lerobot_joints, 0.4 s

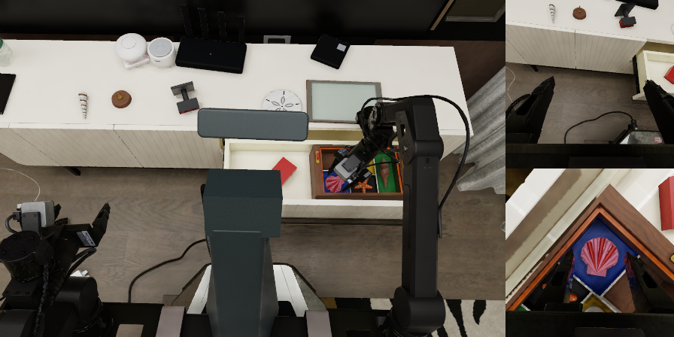R joints 1 129 -94 46 24 -134, 330 -248 110, -39 43 -82, 74 67 1, 58. L joints -1 9 -5 -3 0 -7, 165 330 372, 87 -1 -49, 6 -99 11, 101. Camera -5 -12 1069, 36 0 -93, 3 -100 1
{"right_j1.pos": 1.4, "right_j2.pos": 129.2, "right_j3.pos": -94.0, "right_j4.pos": 46.3, "right_j5.pos": 24.1, "right_j6.pos": -133.5, "right_grip.pos": 58, "left_j1.pos": -0.7, "left_j2.pos": 9.1, "left_j3.pos": -4.7, "left_j4.pos": -3.5, "left_j5.pos": 0.2, "left_j6.pos": -7.3, "left_grip.pos": 100}

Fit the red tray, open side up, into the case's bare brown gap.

{"right_j1.pos": -2.2, "right_j2.pos": 118.3, "right_j3.pos": -84.6, "right_j4.pos": 41.5, "right_j5.pos": 32.5, "right_j6.pos": -130.2, "right_grip.pos": 23, "left_j1.pos": -1.8, "left_j2.pos": 37.5, "left_j3.pos": -13.8, "left_j4.pos": -5.4, "left_j5.pos": 1.1, "left_j6.pos": -2.2, "left_grip.pos": 97}
